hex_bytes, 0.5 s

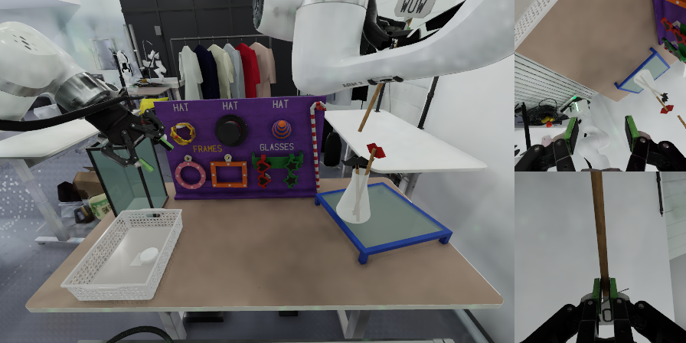R 312 -14 585, 90 14 41, -39 -16 91, 9. L -239 226 491, 65 76 -3, 49 -40 78, 60. Camera 558, -2 48 88, 100 4 0

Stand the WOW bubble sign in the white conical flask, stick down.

88F87474B6C272E6B1FFA8B970D70685D8648B241A
